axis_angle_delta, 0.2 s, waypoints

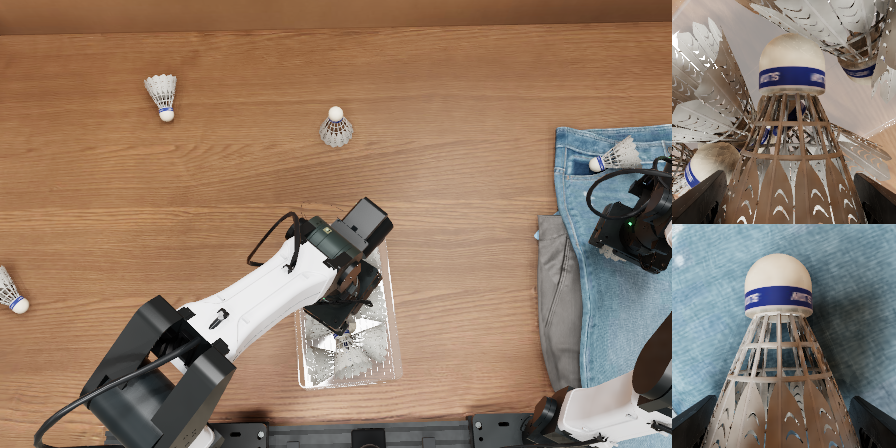R 284 -406 60, 16 -9 -98, -51 -86 0, 59. L 198 22 71, -8 -18 -98, 79 -61 4, 59. Camera 18 42 939, 34 0 -94, -3 -100 -1

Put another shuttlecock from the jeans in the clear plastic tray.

right rotation: -0.19 0.07 0.98 0.1; gripper: 5.6
left position: -1.1 0.2 -0.4; rotation: -0.26 0.93 -0.24 1.6; gripper: 5.5
